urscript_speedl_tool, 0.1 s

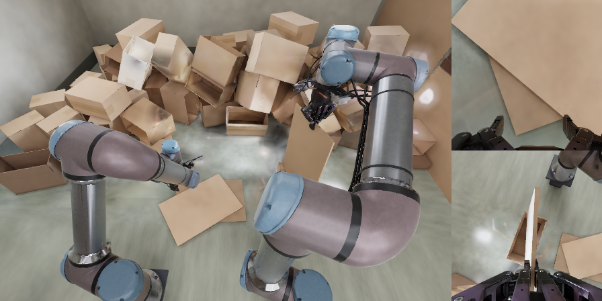R 321 540 592, 2 100 -9, -96 -1 -29, 7. L -249 1029 652, 0 100 -1, -30 -1 -95, 88. Camera 1074, 0 75 66, 100 0 0

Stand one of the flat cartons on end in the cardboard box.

speedl(in_tool([0.029, 0.005, 0.052, 0.01, -0.08, 0.00]), a=5) # right
rq_move(255) # right
speedl(in_tool([0.000, 0.056, 0.001, 0.02, 0.01, -0.23]), a=5) # left
rq_move(0) # left
